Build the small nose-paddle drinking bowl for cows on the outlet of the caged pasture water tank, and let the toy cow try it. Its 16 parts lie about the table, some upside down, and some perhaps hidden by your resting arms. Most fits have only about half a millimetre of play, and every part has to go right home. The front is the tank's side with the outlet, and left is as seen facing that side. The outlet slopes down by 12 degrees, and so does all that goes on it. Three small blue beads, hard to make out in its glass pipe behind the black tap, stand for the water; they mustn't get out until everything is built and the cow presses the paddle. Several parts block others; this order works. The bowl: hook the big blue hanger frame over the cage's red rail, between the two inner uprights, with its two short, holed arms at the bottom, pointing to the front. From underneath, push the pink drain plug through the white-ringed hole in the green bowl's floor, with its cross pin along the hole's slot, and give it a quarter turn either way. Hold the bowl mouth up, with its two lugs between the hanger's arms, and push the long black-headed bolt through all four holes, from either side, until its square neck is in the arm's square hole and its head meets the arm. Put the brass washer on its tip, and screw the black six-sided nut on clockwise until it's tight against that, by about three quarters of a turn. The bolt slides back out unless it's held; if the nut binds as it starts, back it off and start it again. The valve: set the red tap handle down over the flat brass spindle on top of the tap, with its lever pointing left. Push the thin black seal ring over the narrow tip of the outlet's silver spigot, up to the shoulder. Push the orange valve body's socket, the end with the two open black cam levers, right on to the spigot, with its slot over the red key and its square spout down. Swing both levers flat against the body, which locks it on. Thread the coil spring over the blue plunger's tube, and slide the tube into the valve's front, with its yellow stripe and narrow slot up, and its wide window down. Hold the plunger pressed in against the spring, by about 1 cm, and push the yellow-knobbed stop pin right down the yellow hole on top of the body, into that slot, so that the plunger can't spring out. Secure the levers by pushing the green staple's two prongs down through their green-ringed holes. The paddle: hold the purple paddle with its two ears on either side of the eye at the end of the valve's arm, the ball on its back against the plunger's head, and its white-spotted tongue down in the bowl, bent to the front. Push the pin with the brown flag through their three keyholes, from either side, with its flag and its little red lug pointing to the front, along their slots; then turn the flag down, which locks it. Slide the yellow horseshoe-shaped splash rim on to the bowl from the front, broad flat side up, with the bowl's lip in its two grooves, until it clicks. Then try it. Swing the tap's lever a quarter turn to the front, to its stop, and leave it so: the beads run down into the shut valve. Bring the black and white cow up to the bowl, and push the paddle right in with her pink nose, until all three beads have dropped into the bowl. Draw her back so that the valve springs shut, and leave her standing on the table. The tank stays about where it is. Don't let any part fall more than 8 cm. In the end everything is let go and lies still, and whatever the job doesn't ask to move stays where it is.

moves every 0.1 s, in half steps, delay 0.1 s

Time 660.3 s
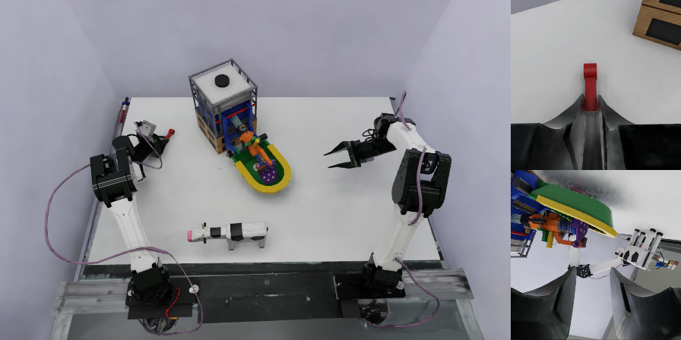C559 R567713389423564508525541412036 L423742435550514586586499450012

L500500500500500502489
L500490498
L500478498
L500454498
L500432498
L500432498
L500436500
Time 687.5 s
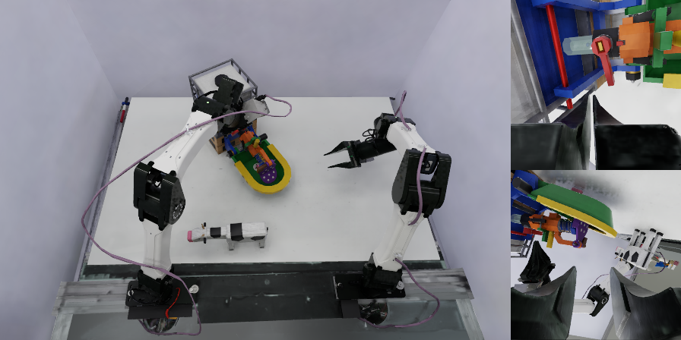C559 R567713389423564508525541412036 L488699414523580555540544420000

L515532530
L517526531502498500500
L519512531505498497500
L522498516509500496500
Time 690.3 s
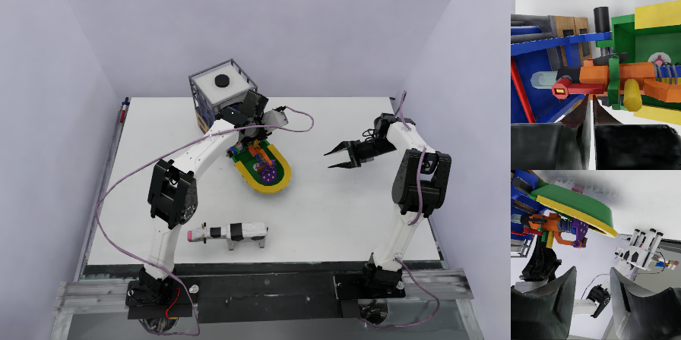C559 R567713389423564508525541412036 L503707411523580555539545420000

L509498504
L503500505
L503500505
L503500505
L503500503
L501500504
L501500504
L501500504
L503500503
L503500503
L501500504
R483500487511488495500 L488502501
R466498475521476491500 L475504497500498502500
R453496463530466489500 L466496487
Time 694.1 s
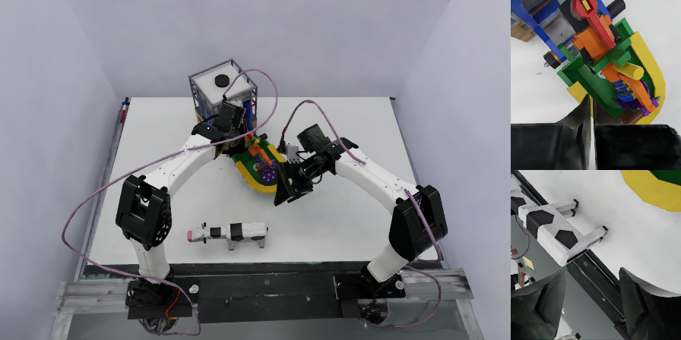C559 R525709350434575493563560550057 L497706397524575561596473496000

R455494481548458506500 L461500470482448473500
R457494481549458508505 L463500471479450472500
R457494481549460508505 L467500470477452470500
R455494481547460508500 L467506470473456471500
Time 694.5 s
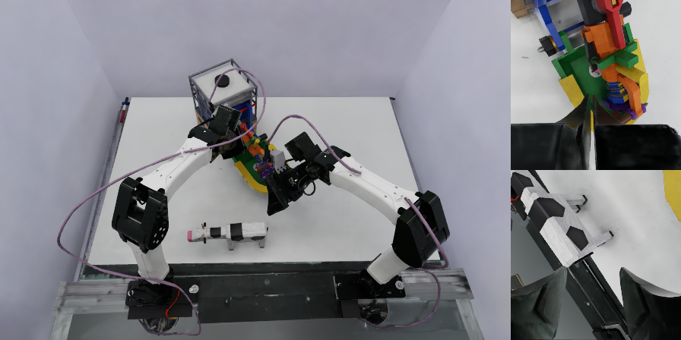C559 R518709344434575492549551571061 L496707396524576560589458518000

R453492482549460510500 L469508470471458470500
R453492484550460512500 L472512467466466469500
R453492484550460512500 L474516465461472470500
R454490486550462513500 L478520466457482471500
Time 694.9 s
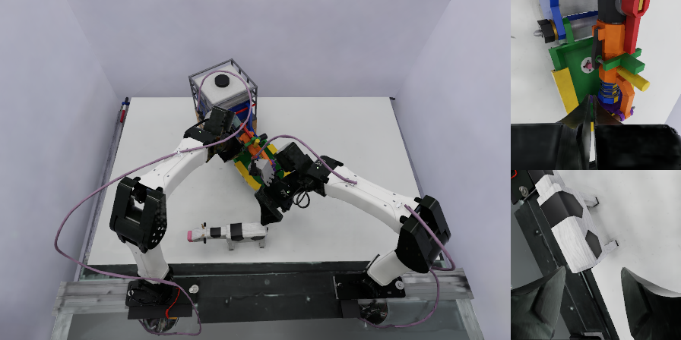C559 R512709338434574491531538587062 L495709396529578556575446537000

R452488486550462513500 L480530464453492472500
R452490486550462513500 L482532463457496483500
R450488487550462513500 L482528463466498493500
R453492490551462515500 L484514465476498503500
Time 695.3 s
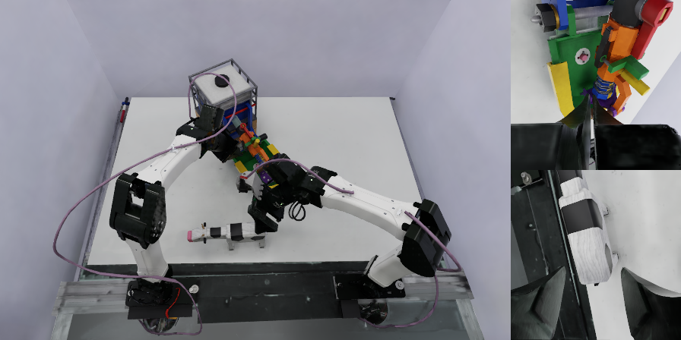C559 R506709333433573490511523597062 L495712395539580545566441547000

R457496493549464516500 L481504469483498506500
R467494501540474514500 L477504472486498509500
R469496507531484512500 L475506473486496509500
R472496510523492511500 L475508473486496509500
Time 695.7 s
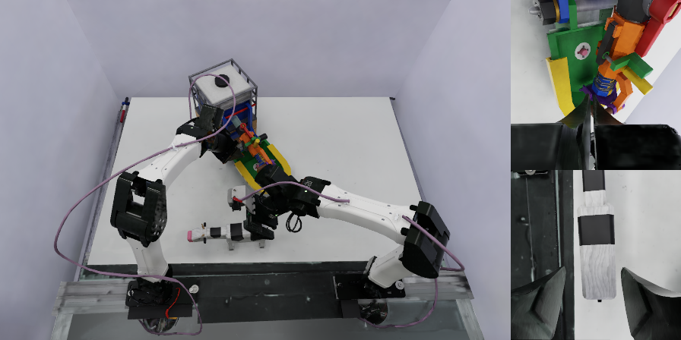C559 R503711330432573490495509600062 L496711394541580543565441548000

R474502510519496510500 L478508476488496509500
R475506508514496509500 L480506482492496508500
R475508508512498508500 L485502487495498505500
R473510506512498508500 L490500492
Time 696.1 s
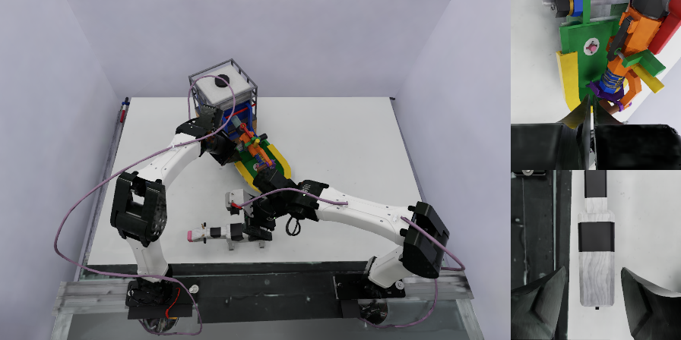C559 R501711330431572491493505600062 L494713391538584539566445551000

R475512506511498506500 L493496495
R479512507509498504500 L498494498
R482510510509500504500 L500494500
R484510512507500505500
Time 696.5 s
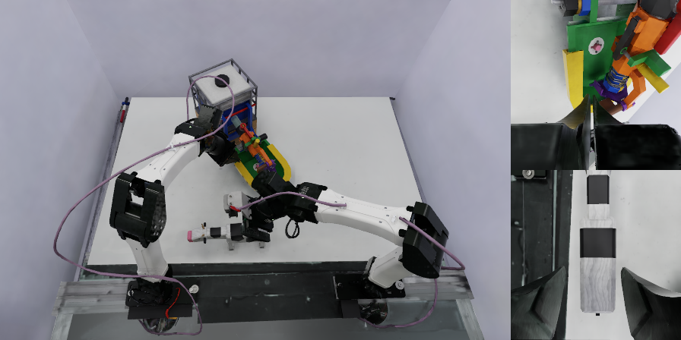C559 R500712330430571492492503600062 L493712391538584539566446552000

R486508509507500505500
R486508509507500503500
R488506509507500503500
R491504506
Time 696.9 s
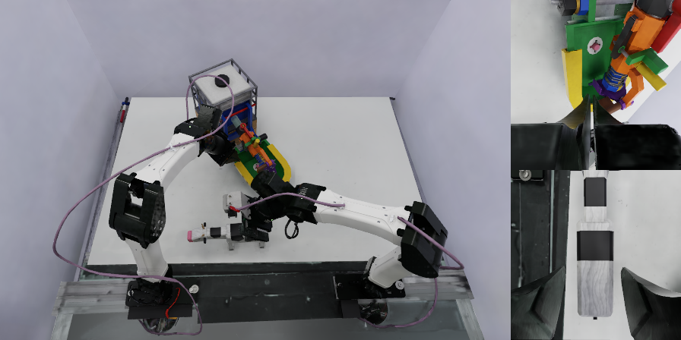C559 R498713330429570493492501600062 L493712391538584540566446552000

R495500503
hold
hold
hold
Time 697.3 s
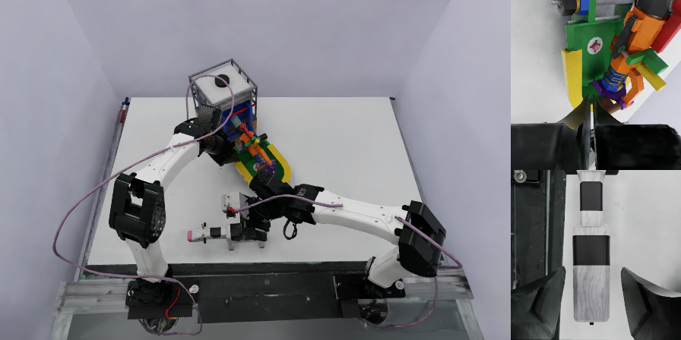C559 R497713331429570495492499600062 L493712391538584540566446552000

hold
hold
R493512497
R487522495 L500504500
R483526496500500498500
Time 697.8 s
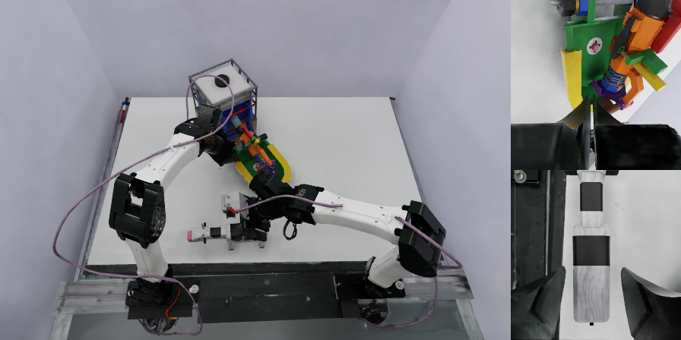C559 R497714331429570494491499600062 L493712391538584540566446552000

R481526498
R482518502
R482514504
R486508503
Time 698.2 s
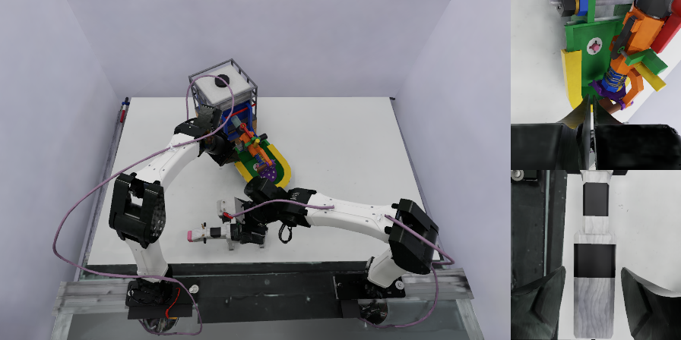C559 R495718330430571494490499599062 L493712391538584540566446552000

R486508501
R486510501
R484512502
R488510501
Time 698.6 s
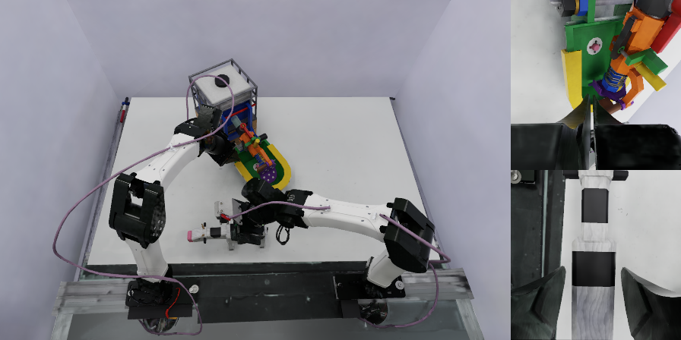C559 R493720330430571494489498599062 L493712391538584540566446551000

R490504502
R494498501
R494496501
R496498501
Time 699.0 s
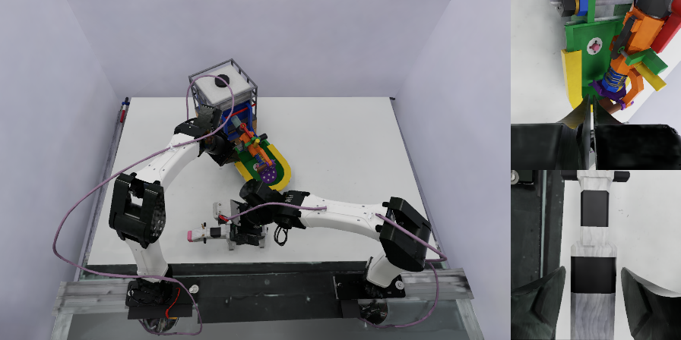C559 R492720330430571494490498599062 L493712391538584540566446551000

R496498501
hold
hold
hold
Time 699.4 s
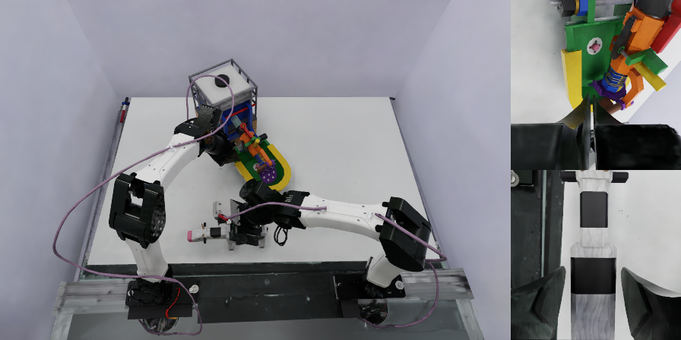C559 R492720330429571494491499600062 L493712391538584540566446551000

R498496502
R498496502
R498496502
R498496500
R498496502
R498496502500500500460
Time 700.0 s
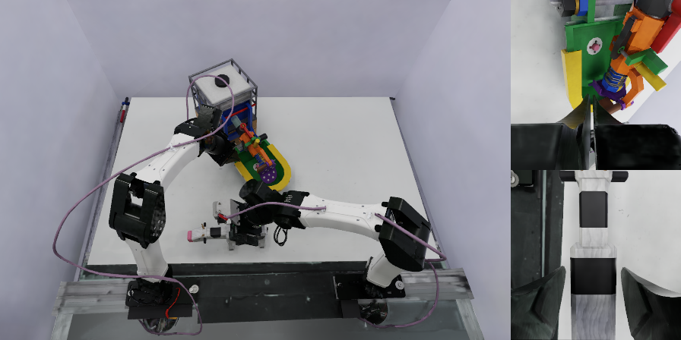C559 R492721330429571494491500600062 L493712391538584540566446551000

R498496502500500500460
R498496500500500500460
R498496500500500500460
R498496500500500500460
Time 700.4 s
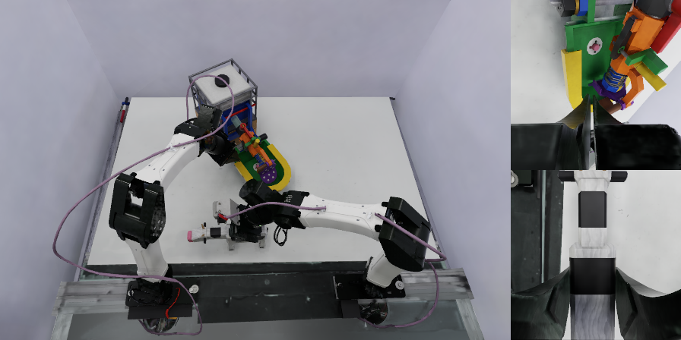C559 R492721330430571494492499600044 L493712391538584540566446551000

R498496500500500500460
R500486500
R500474500
R500452502
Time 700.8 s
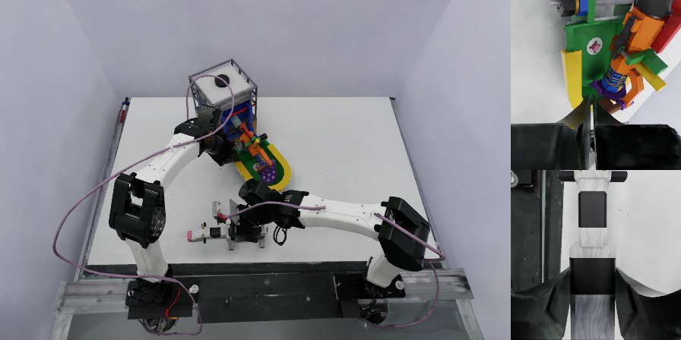C559 R492720330431572494492500600044 L493712391538584540566446551000

R499428504
R495432505503500505490
R494446501504500507490
R500466500504500507490
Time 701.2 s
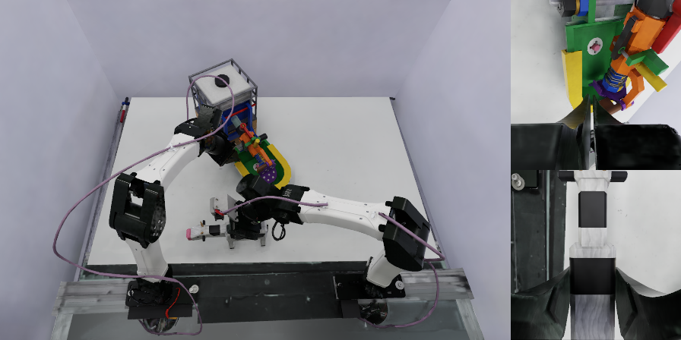C559 R492715330432573494492501600044 L493712391538584540566446552000

R502474500504498507490
R498470500504498509490
R496470501504498509490
R496470501504498509490
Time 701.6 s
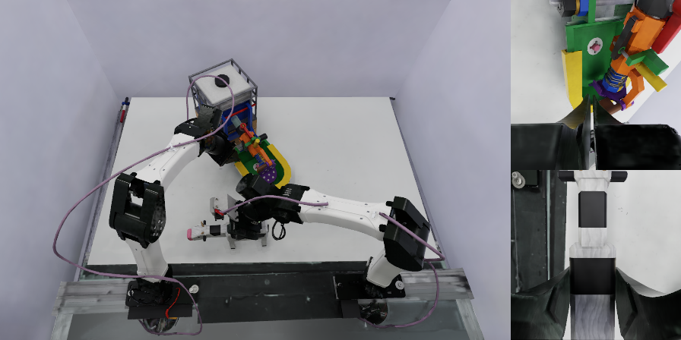C559 R493715330433574494492501600044 L493712391538584540566446552000

R496470501504498509490
R496476501504498509490
R496484501501500506490
R496496501
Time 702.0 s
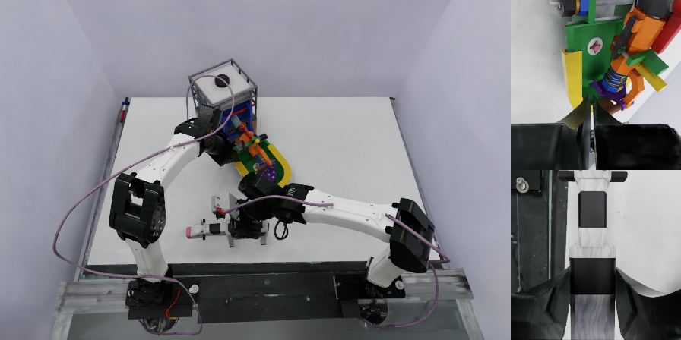C559 R493711330430571495492499600044 L493712391538584540566446552000

R496504501
R496504501
R496504501
R496504501
R496504501
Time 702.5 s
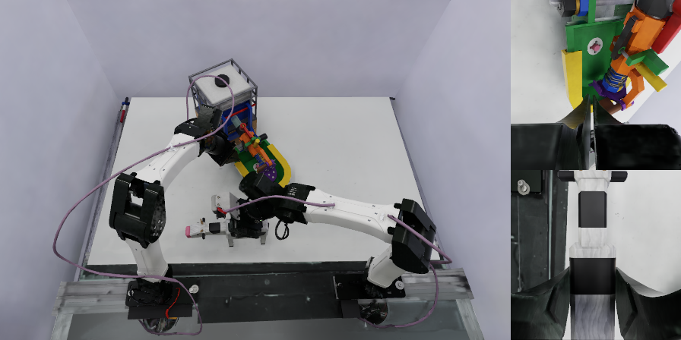C559 R492711330430571495492499600044 L493712391538584540566446552000

R498506500
R498506500
R500506500
R500506500
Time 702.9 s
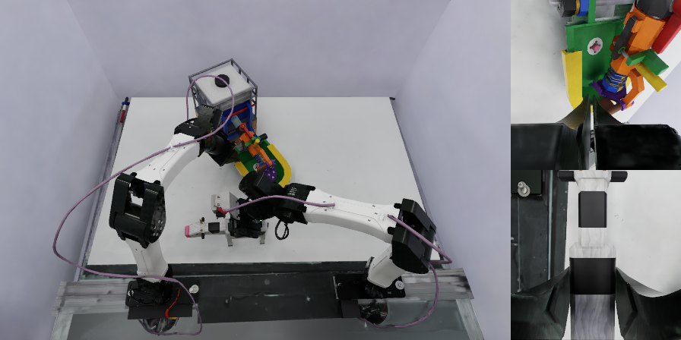C559 R492711330429570495492499600044 L493712391538584540566446552000

R500508500
R529506510499514494490
R559506518496528491490
R559506518496526491490
R579500521498536490490
R585492522500540490490
R602496525499548488490
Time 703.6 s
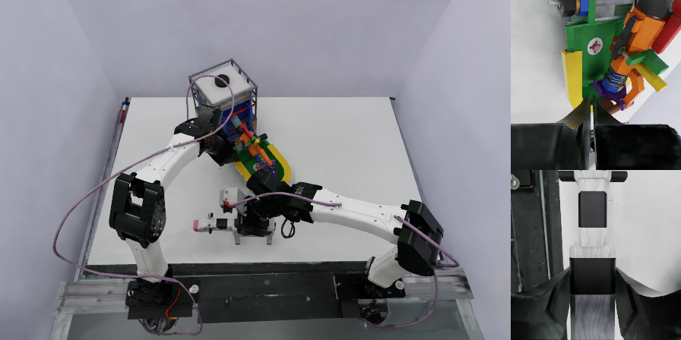C559 R500712333431572502505502600044 L493712391538584540566446552000

R611498529499554486490
R613504530498556484490
R613510528498558484490
R610514527498558484490
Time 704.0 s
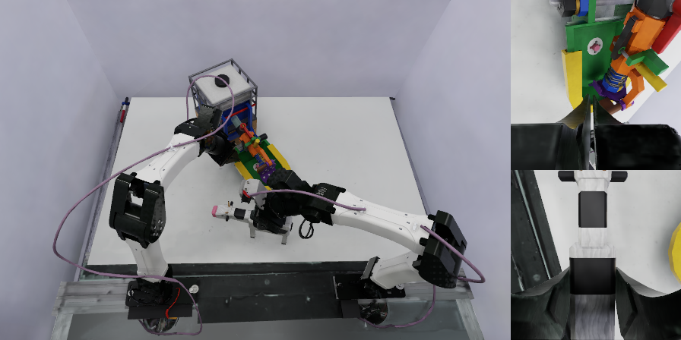C559 R513709337434574517527502596044 L493712391538584540566446552000

R610516527498558484490
R605516530499558486490
R601516531499558486490
R593520531497558486490
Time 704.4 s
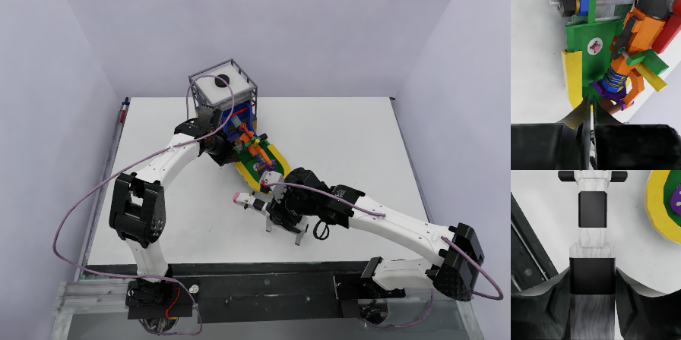C559 R525710341442575531550502587044 L493712391538584540566446552000

R589522530495558487490
R581524533495558489490
R575524535496560491490
R563528535498554492490
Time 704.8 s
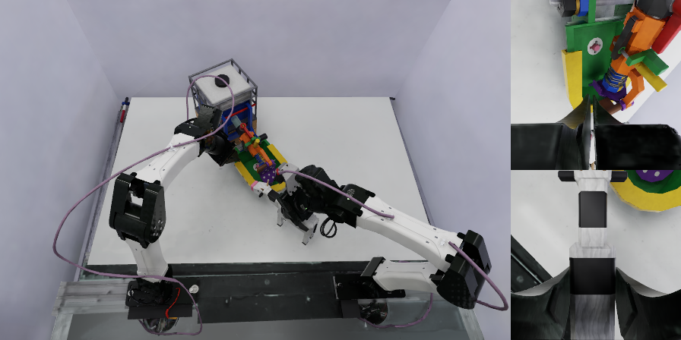C559 R533711347452577542569504572044 L493712391538584540566446552000

R552530533501548494490
R541528528501536494490
R528526526503526493490
R518524525505518493490
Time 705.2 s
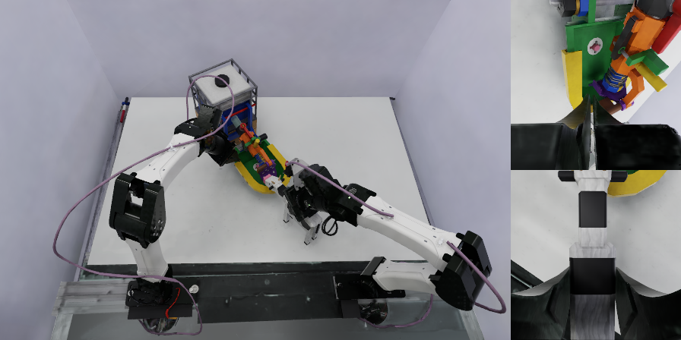C559 R537713350459578548580505560044 L493712391538584540566446552000

R513528524505514493490
R515532521504512491490
R515530521502510491490
R515528521504510491490
